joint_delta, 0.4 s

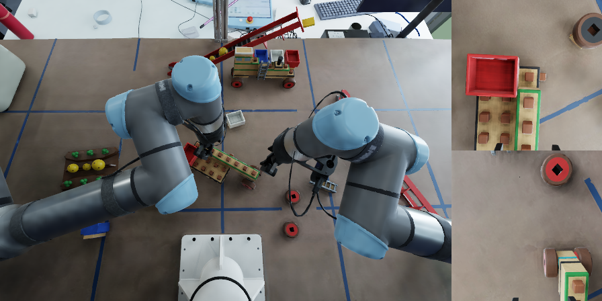R joints 25 -68 118 -87 103 -163, 345 -144 151, 12 17 -98, -85 53 -1, 52. L joints -28 -138 -95 -82 -111 -131, 386 22 138, -3 -4 -100, 86 -51 0, 52. Camera 184 -5 699, 32 -2 -95, -3 -100 1

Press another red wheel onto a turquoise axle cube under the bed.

R500500500500500500499 L504512530456502497499
